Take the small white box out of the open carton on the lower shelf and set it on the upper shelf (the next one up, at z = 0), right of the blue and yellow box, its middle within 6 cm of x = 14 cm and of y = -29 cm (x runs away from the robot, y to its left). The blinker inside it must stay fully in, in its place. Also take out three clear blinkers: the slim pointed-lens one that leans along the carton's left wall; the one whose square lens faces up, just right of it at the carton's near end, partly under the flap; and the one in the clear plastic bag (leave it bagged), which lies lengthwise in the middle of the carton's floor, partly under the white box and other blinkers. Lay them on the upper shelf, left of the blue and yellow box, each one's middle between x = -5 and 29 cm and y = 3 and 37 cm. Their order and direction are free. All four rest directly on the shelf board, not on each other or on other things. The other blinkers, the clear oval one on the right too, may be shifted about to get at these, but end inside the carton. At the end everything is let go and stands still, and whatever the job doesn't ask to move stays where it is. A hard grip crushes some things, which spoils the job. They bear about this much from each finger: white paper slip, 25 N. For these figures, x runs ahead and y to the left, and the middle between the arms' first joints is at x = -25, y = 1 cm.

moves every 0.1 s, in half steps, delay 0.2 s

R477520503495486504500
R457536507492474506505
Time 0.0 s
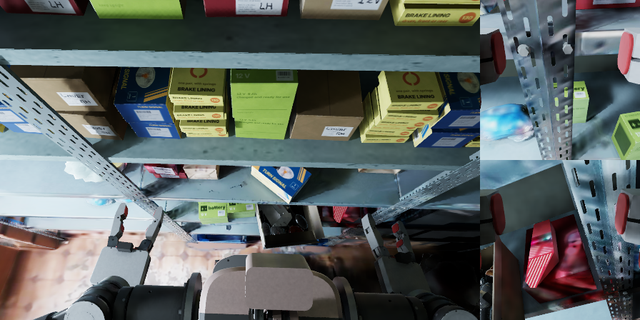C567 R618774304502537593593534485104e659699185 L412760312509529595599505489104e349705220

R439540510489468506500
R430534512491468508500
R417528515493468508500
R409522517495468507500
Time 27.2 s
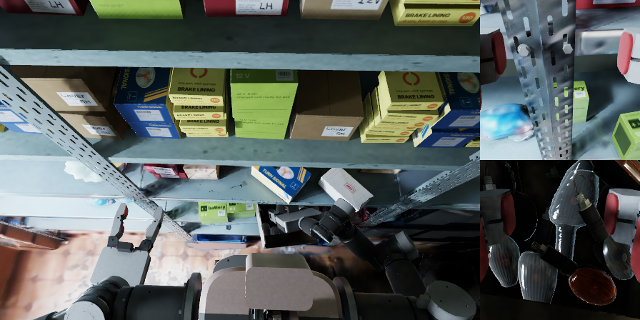C567 R539824327485591539597507521088e605761273 L412760312509529595599505489106e349705220

hold
hold
R500500500500500500505
hold
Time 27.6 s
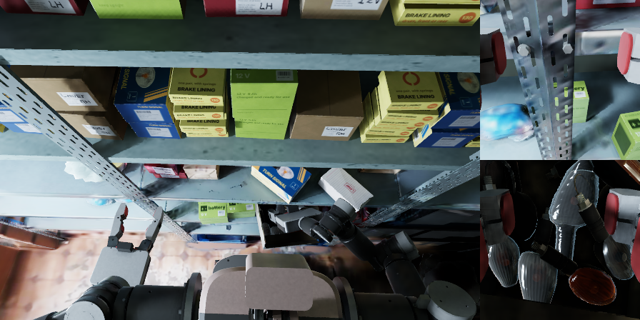C567 R539824327485591539597507521092e605761273 L412760312509529595599505489106e349705220

hold
hold
hold
hold
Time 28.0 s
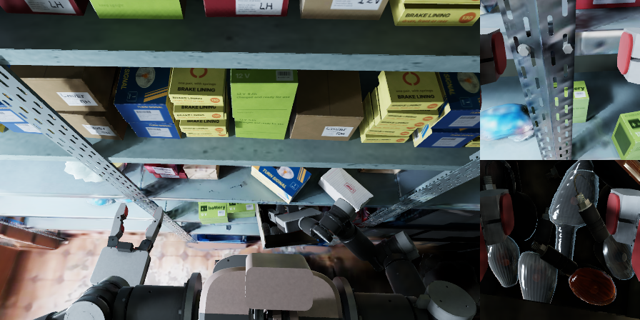C567 R539824327485591539597507521087e605761273 L412760312509529595599505489106e349705220

hold
hold
R500500500500500500505
hold
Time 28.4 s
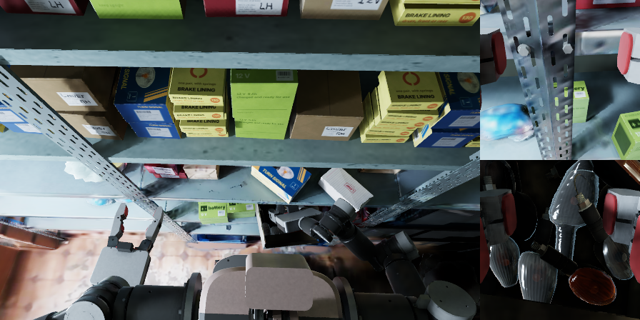C567 R539824327485591539597507521093e605761273 L412760312509529595599505489106e349705220

hold
R500500500500500500506
hold
hold
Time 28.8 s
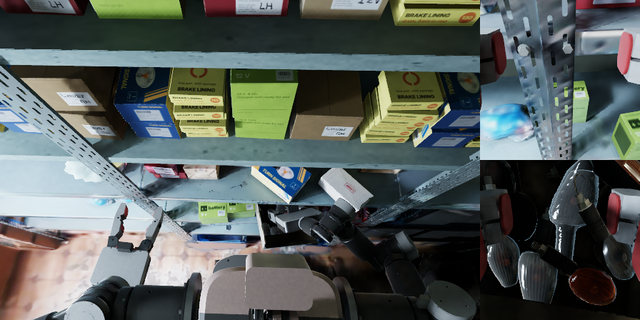C567 R539824327485591539597507521091e605761273 L412760312509529595599505489106e349705220

R500500500500500500506
hold
hold
R500500500500500500507
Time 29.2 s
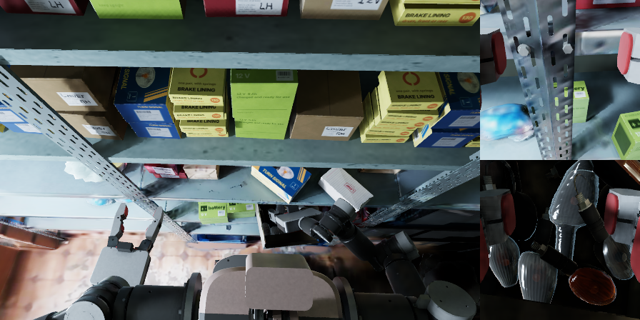C567 R539824327485591539597507521087e605761273 L412760312509529595599505489106e349705220

hold
hold
R500500500500500500505
hold
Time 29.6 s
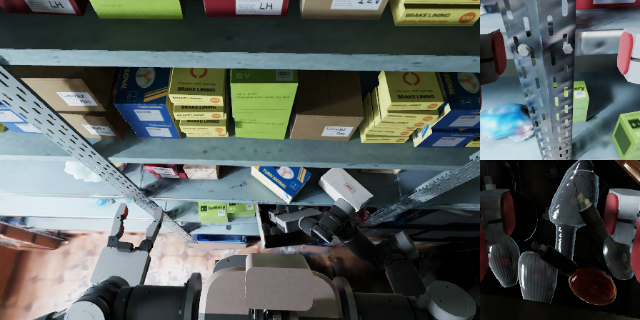C567 R539824327485591539597507521091e605761273 L412760312509529595599505489106e349705220

hold
R500500500500500500505
hold
hold
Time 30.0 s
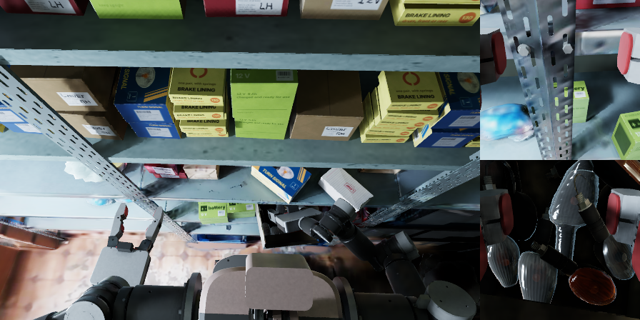C567 R539824327485591539597507521087e604761273 L412760312509529595599505489106e349705220

R505516491495498494478
R509530482490498488475
R509534482489498486480
R509534482489498486478
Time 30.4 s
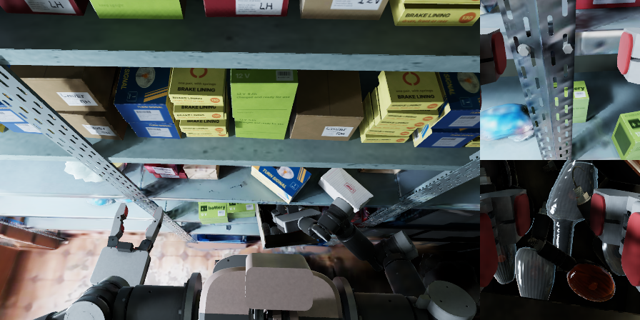C567 R540828325489593535598504521066e603761274 L412760312509529595599505489106e349705220

R506530488490498490500
R502524493492498496500
R502524493493500498509
R502524493492500499500e488504492
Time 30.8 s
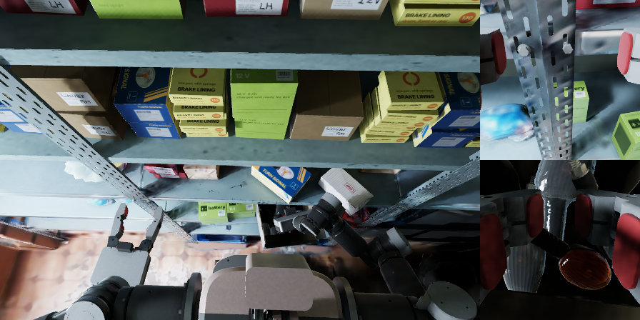C567 R542834322495596528598498522043e599760275 L412760312509529595599505489106e349705220

R502520496493500498500
R501520494494500499507
R500516497
R505518496497502500508
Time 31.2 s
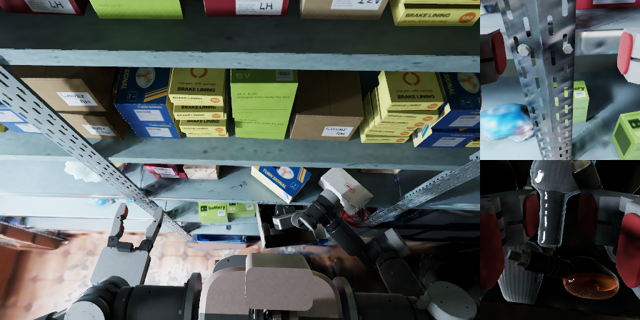C567 R541837323495597525597499523036e597760274 L412760312509529595599505489106e349705220

R502518493
R500500500500500500500
R500500500
R492496496500500500510
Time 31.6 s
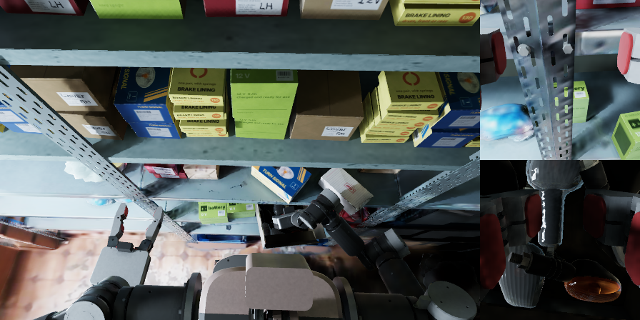C567 R542838322496597524597498522032e597760274 L412760312509529595599505489106e349705220

R493494498
R497496500
R500500500
R500500500500500500506
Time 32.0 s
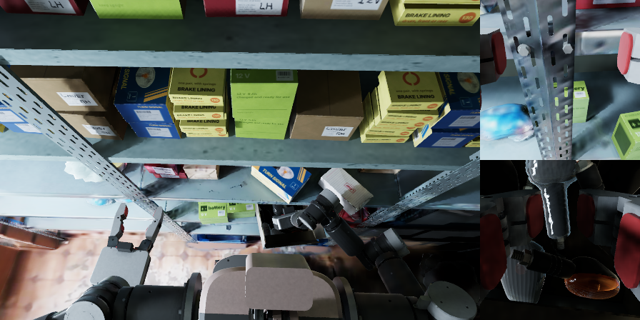C567 R541837322496597525597498522041e596759274 L412760312509529595599505489106e349705220

hold
hold
R498500501500500500505
R500500500500500500507
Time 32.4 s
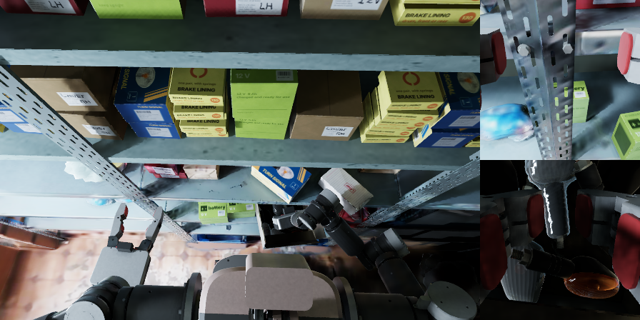C567 R541837322496597525597498522039e596759274 L412760312509529595599505489106e349705220

hold
hold
R500500500500500500510
hold
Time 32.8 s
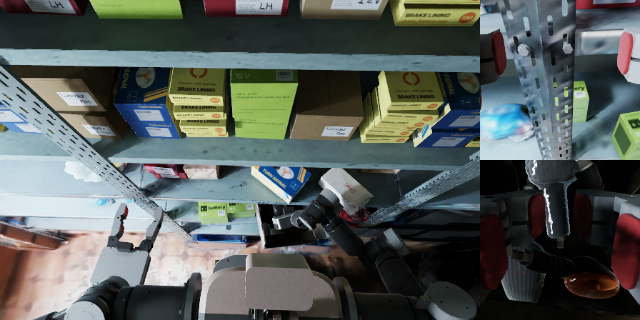C567 R541837322496597525597498522043e596759274 L412760312509529595599505489106e349705220

hold
R500500500500500500505
R500500500500500500505
hold
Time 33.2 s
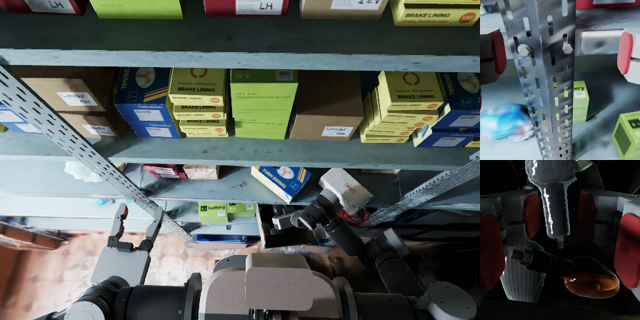C567 R541837322496597525597498522044e596759274 L412760312509529595599505489106e349705220

hold
R498500501500500500509
hold
hold
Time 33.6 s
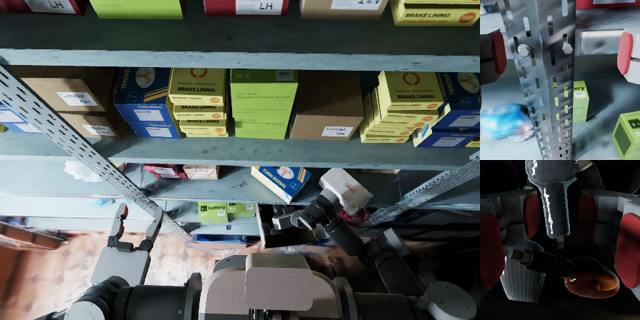C567 R541837322496597525597498522043e596759274 L412760312509529595599505489106e349705220

R500500500500500500505
R500500500500500500507
hold
hold
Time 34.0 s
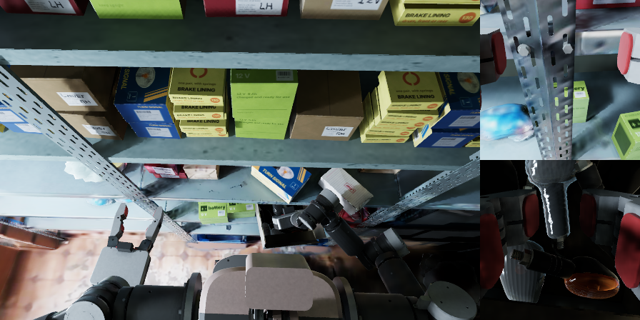C567 R541837322496597525597498522041e596759274 L412760312509529595599505489106e349705220

R500500500500500500507
hold
hold
hold
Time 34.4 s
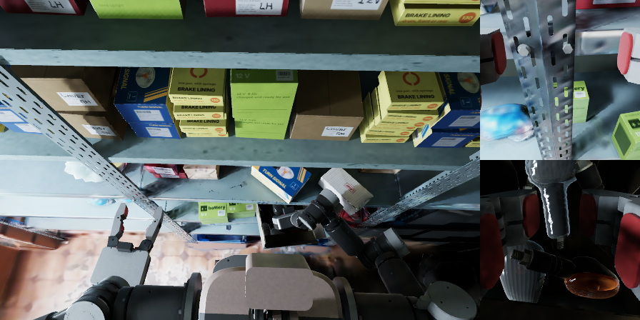C567 R541837322496597525597498522036e596759274 L412760312509529595599505489106e349705220

R500500500500500500509
hold
hold
R500500500500500500506
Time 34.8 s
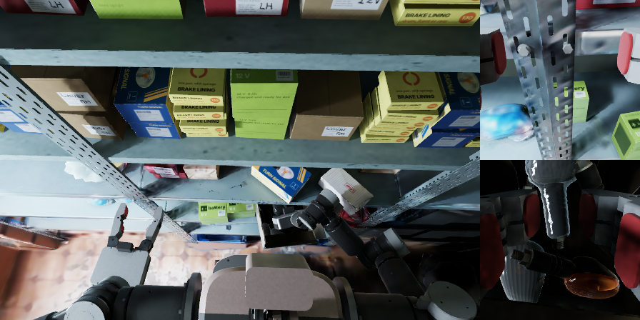C567 R541837322496597525597498522034e596759274 L412760312509529595599505489106e349705220

hold
hold
hold
R500500500500500500508
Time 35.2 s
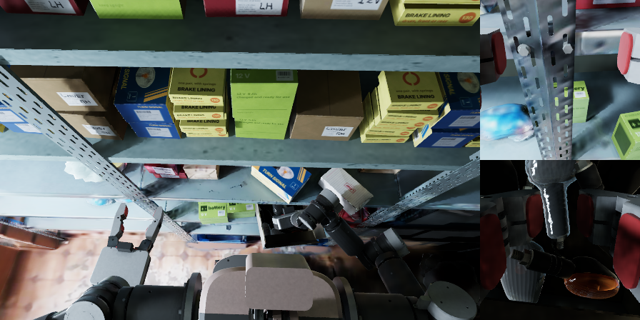C567 R541837322496597525597498522034e596759274 L412760312509529595599505489106e349705220

hold
hold
R500500500500500500505
R500500500500500500508
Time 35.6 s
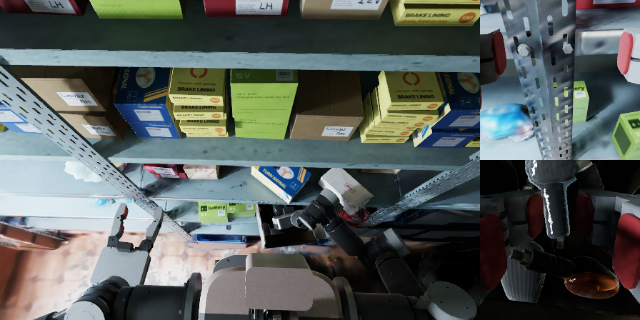C567 R541837322496597525597498522036e596759274 L412760312509529595599505489106e349705220

hold
hold
R500500500500500500509
hold
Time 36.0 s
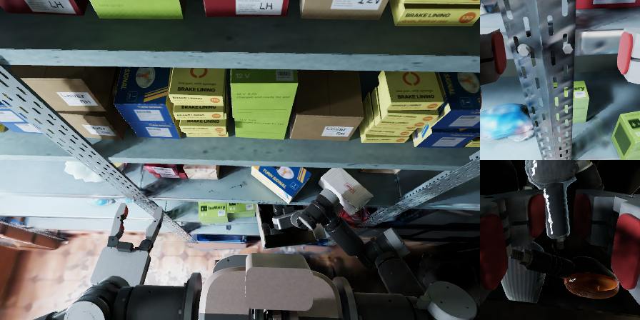C567 R541837322496597525597498522044e596759274 L412760312509529595599505489106e349705220

hold
hold
R500500500500500500509
hold
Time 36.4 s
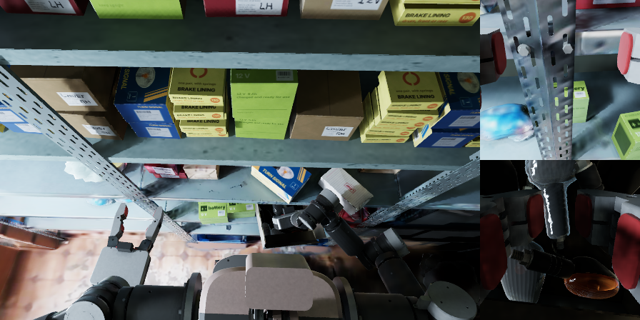C567 R541837322496597525597498522044e596759274 L412760312509529595599505489106e349705220

hold
R500500500500500500505
R500500500500500500506
hold
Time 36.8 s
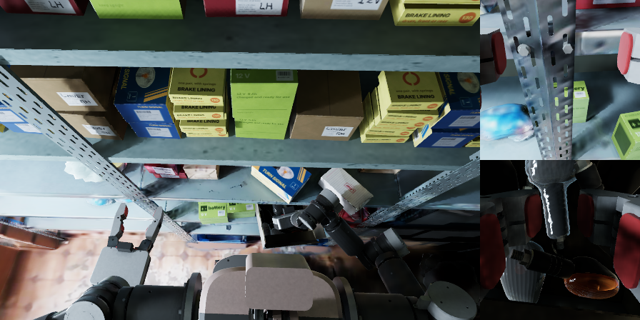C567 R541837322496597525597498522044e596759274 L412760312509529595599505489106e349705220

hold
R500500500500500500506
R500500500500500500505
hold
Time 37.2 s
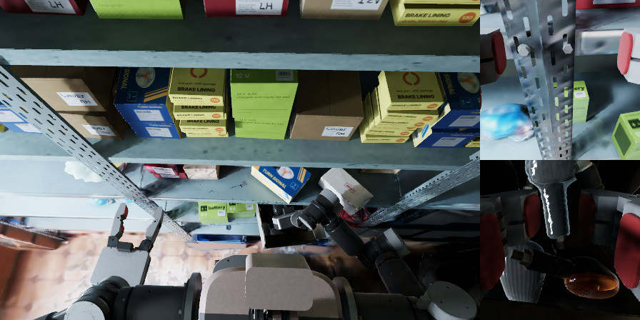C567 R541837323496597525597498522044e596759274 L412760312509529595599505489106e349705220

hold
R500500500500500500508
R498502501500498500500
R498502501503496500500
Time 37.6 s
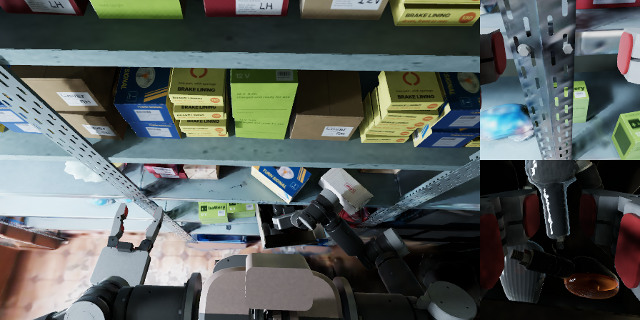C567 R541837323496597525597498522044e596759274 L412760312509529595599505489106e349705220

R498502501
R497504503502496499507
R495504504
R495502504503496500500
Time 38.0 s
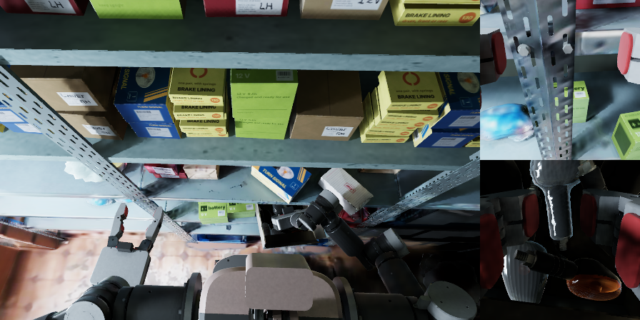C567 R540837323496597526597498524039e596760274 L412760312509529595599505489106e349705220

R497502503504496499505
R497502503504496499507
R497504503
R498506501
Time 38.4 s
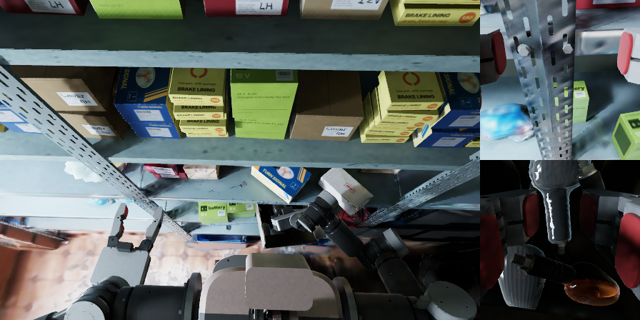C567 R540837323496596528597497526040e596760274 L412760312509529595599505489106e349705220

R500506500500498500507
R498504501
R498504501
R498504501
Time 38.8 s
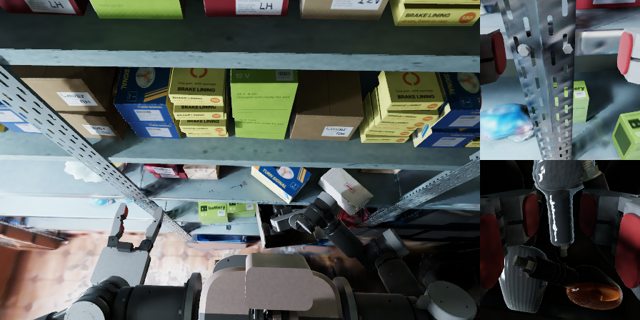C567 R539838324495596528596497526040e596760273 L412760312509529595599505489106e349705220

R498504501499498498508
R498506501
R498506501e495504491
R498504501498498501500
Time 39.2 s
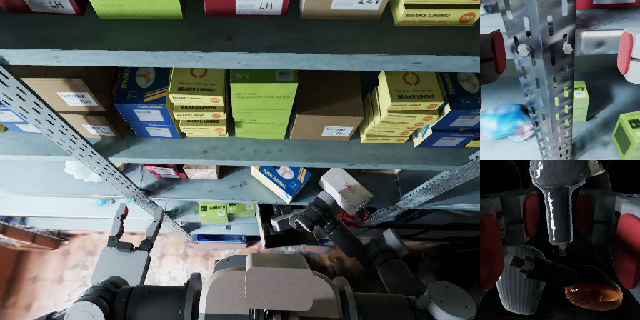C567 R539839324496596527596497527042e596760273 L412760312509529595599505489106e349705220

R497504500
R501506502
R501506502
R501504502499498498500
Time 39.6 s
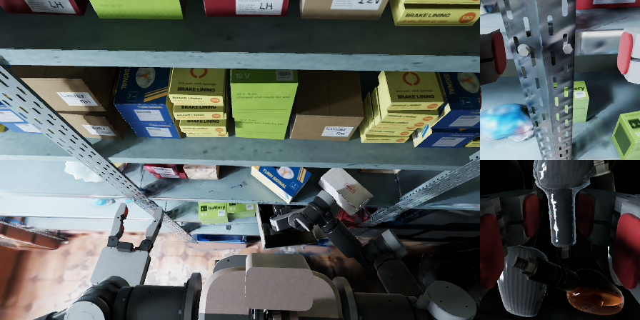C567 R539840324495596526596497528040e595760273 L412760312509529595599505489106e349705220

R501504502
R501504502
R503504500
R503504500498498501500
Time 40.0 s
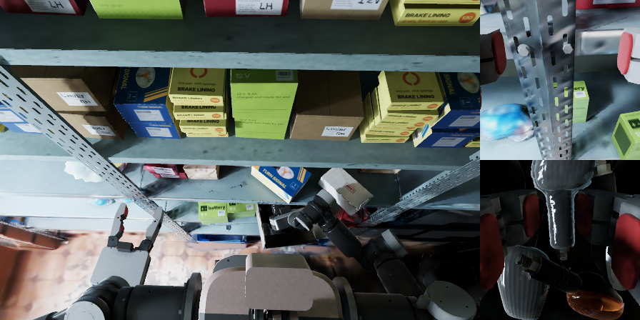C567 R538841324495596526596498528041e596760273 L412760312509529595599505489106e349705220

R504504502
R504502502
R500500500
hold
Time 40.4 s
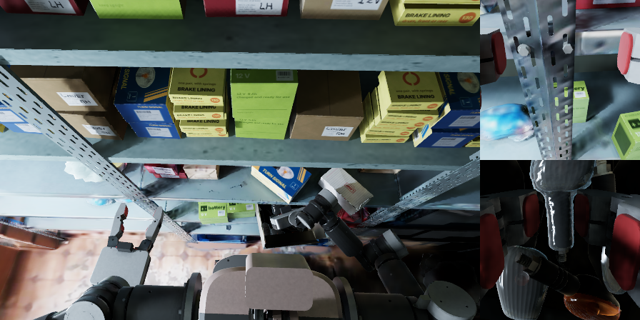C567 R538841324494597525596499529041e596760273 L412760312509529595599505489106e349705220

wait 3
R502500499500500500496
R502500496
R500502497
R502502496499500498500
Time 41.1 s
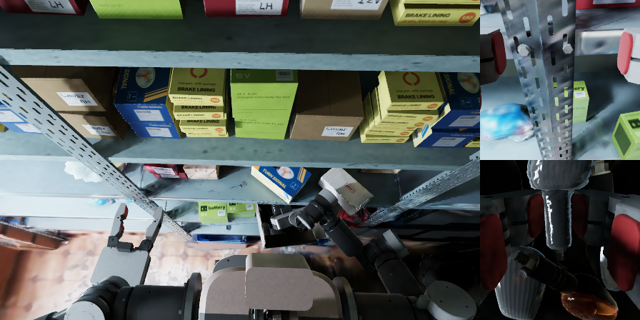C567 R539841324494597525596498529036e596760273 L412760312509529595599505489106e349705220

R502502496
R502500496
R502500496497498500500
R500500497
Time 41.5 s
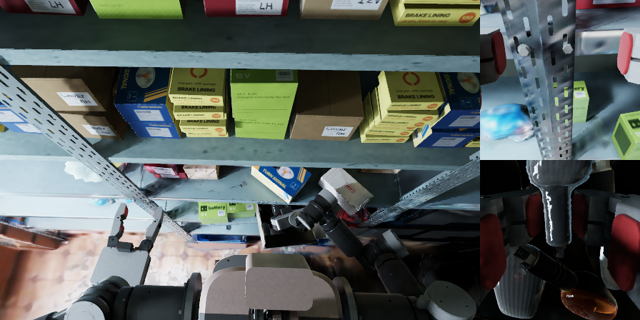C567 R539841323495597524596498529036e596760273 L412760312509529595599505489106e349705220

R500502497
R502502496
R502502496
R502502496499500498500
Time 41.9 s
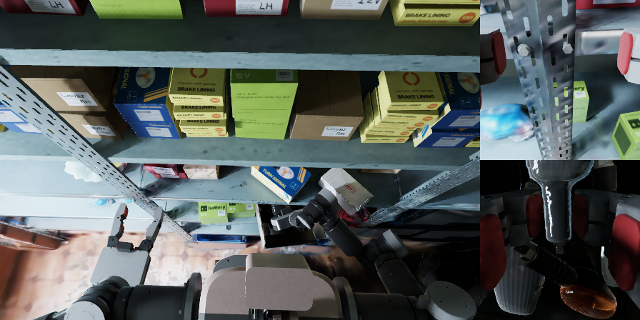C567 R540842322495597523596498529035e596760273 L412760312509529595599505489106e349705220

R502502496
hold
R502504499
R502506499
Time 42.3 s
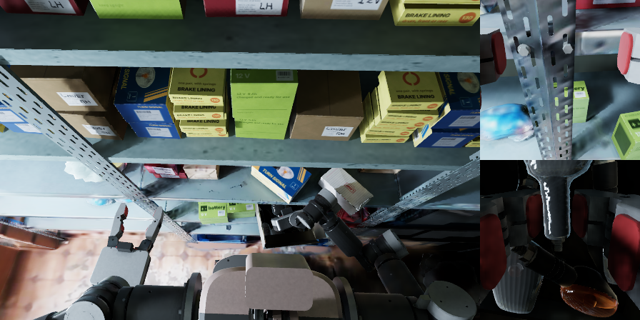C567 R540842322496597523596497529035e596760273 L412760312509529595599505489106e349705220

R501504502
R500500500
R500500500
hold
hold
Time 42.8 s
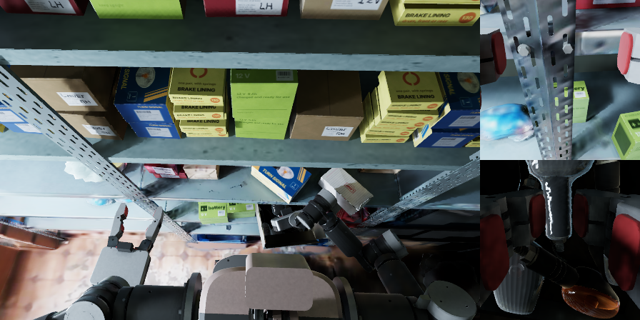C567 R540842322495597523596498529034e596760273 L412760312509529595599505489106e349705220

R503500500
R503498500
R504496502
hold
R503500500
R504502502
R507502502500498500500
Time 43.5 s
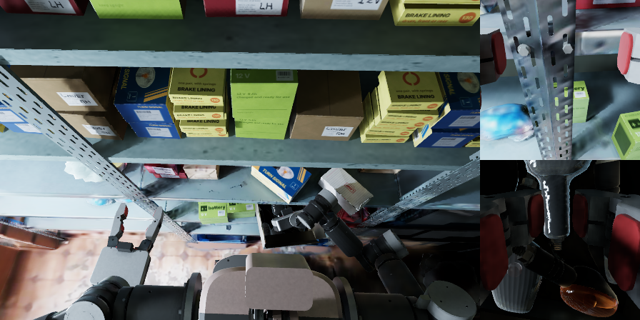C567 R541842322496597523595497530035e596760273 L412760312509529595599505489106e349705220

R504500502
R504500502
R504500502
R504500502502498499500
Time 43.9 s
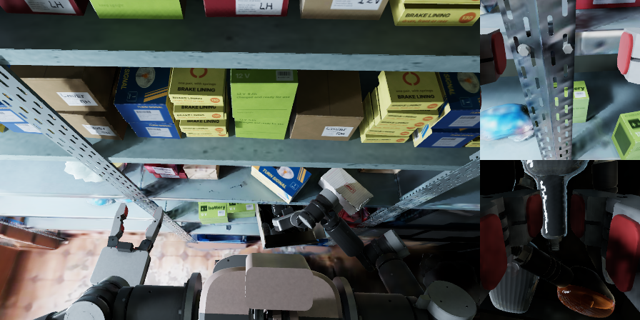C567 R541842322495597522595498530035e597760273 L412760312509529595599505489106e349705220

R504500502
R504502502
R506502501
R507500502
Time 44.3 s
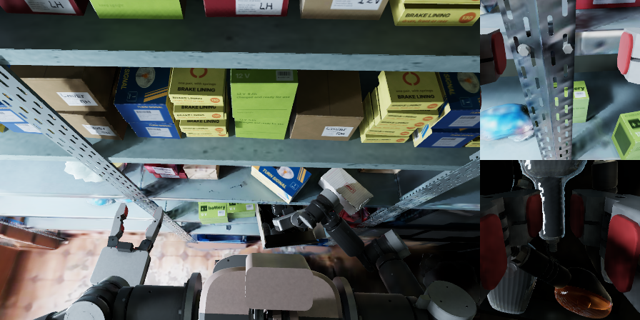C567 R542842322495597523595497531035e598761273 L412760312509529595599505489106e349705220

R504500502
hold
hold
hold
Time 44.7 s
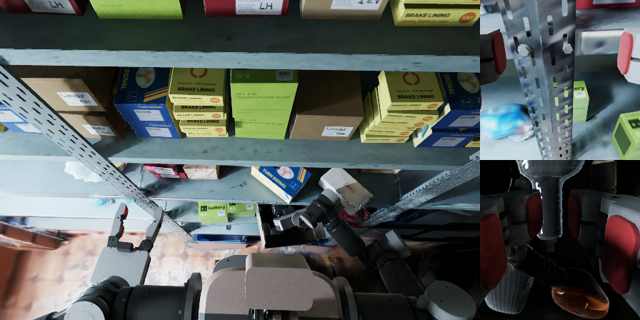C567 R542842323495597523595497531035e598761273 L412760312509529595599505489106e349705220

hold
R501502502499498498500
R500504500
R500504500
R501504502
R504504502
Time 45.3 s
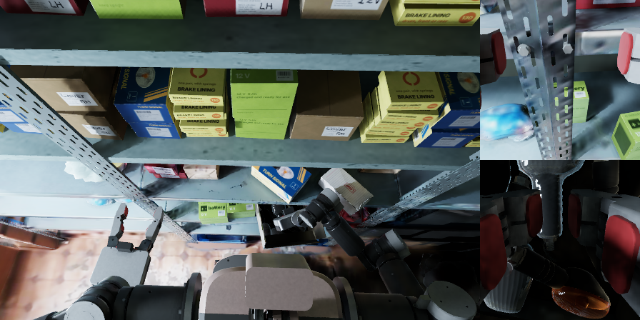C567 R542843322496597522595497532035e598760273 L412760312509529595599505489106e349705220

R504504502
R504502502500498500500
R506500501
R507500502
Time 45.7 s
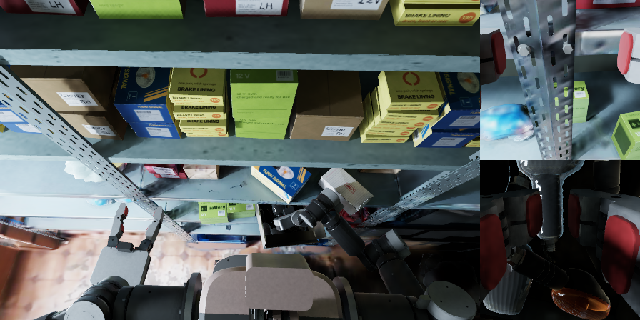C567 R543843323496597522595497532035e598761273 L412760312509529595599505489106e349705220

R504502502
R504502502
R507500502500498500500
R507500502
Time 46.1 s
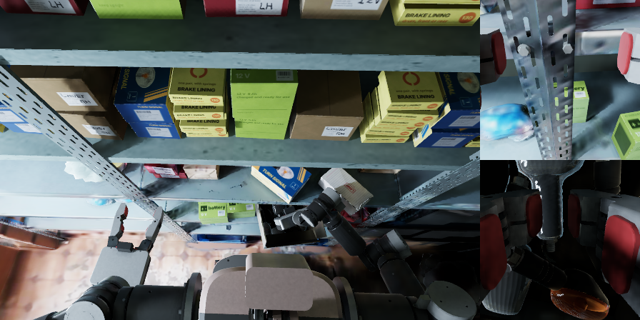C567 R543843323495597522594497533035e599761273 L412760312509529595599505489106e349705220

R506502501
R501502502
R498502501
R498502501
